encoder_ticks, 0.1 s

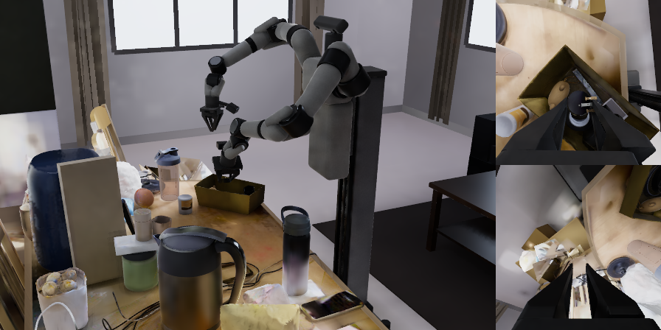R joints -64 92 -74 -104 -28 -40 -52, 306 -384 212, 0 1 -100, 66 75 1, 21. L joints -50 17 -80 -99 23 47 -24, 340 -127 89, 0 -44 -90, -100 8 -4, 38. Camera 913 1703 845, -32 -88 -34, -94 34 0
1322,3090,1211,865,1732,1590,1456,21,1485,2239,1138,921,2313,2588,1776,38

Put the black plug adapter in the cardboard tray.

1322,3090,1211,865,1732,1590,1456,21,1478,2197,1101,971,2272,2553,1720,0
